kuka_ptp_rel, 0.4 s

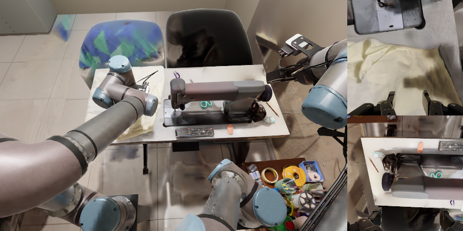R joints 45 -128 111 -95 -71 -40, 371 -336 425, 49 -2 -87, 0 100 -2, 88. L joints 66 -83 118 -125 -90 -104, 483 213 103, 0 0 -100, -99 16 0, 46. Camera 2 41 889, 48 -3 -88, -5 -100 0

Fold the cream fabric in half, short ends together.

L: PTP_REL {A1 0.62, A2 -8.54, A3 12.31, A4 -4.26, A5 0.17, A6 -11.35}
L: GRIP(45.6)
